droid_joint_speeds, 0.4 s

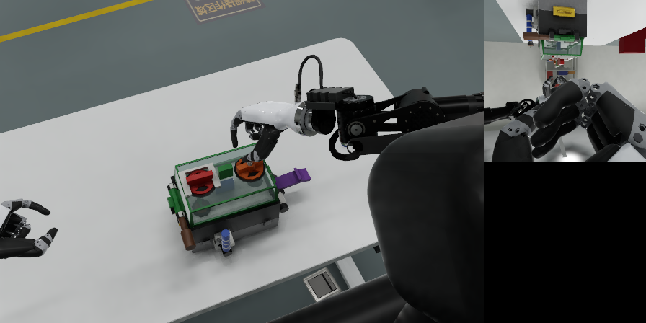R joints 85 -32 -2 94 -50 1 -35, 456 -28 226, -5 81 -58, 99 9 4, 29, tips -68 113 186, -76 166 204, -73 119 151, -92 124 140, -112 129 130. L joints -57 70 4 -78 34 -4 -25, 439 322 244, 14 -95 -27, 99 15 0, 31, tips 49 112 185, 52 180 196, 53 126 143, 74 131 135, 94 134 126. Camera -26 173 968, 51 -22 -83, -39 -92 0

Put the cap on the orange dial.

[0.00, -0.07, -0.11, -0.05, -0.13, 0.10, 0.08, 0.63, 0.000, 0.000, 0.000, 0.000, 0.000, 0.000, 0.000, 0.000, 0.000, 0.000, 0.000, 0.000, 0.000, 0.000, 0.000, 0.00, 0.00, 0.00, 0.00, 0.00, 0.00, 0.00, 0.61, 0.000, 0.000, 0.000, 0.000, 0.000, 0.000, 0.000, 0.000, 0.000, 0.000, 0.000, 0.000, 0.000, 0.000, 0.000]
